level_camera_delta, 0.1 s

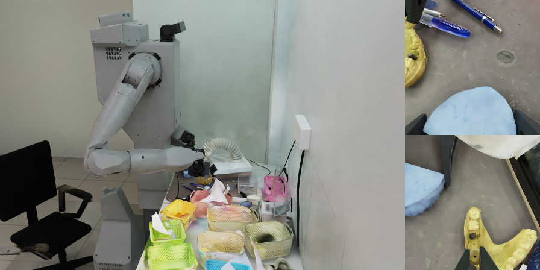R -13 829 1697, 5 71 70, 100 0 -7, 7. L -69 860 1785, 3 52 -85, -100 -1 -4, 65. Camera 883, 0 34 94, 100 0 0

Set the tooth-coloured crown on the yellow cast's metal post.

R500500500500500500497 L501500500500500500511
